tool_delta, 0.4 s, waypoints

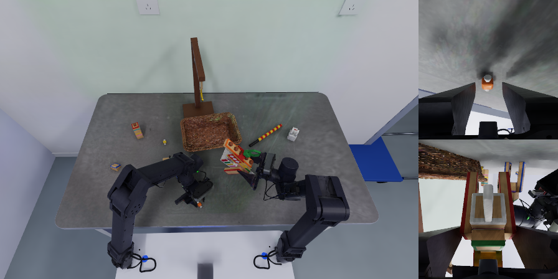R 144 827 424, -92 5 38, -38 6 -92, 63. L -38 935 297, 33 85 -41, 79 -1 61, 33. Camera 955, 1 83 56, 100 -1 0

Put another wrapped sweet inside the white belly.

R500500500500500500459 L499497503501499499467
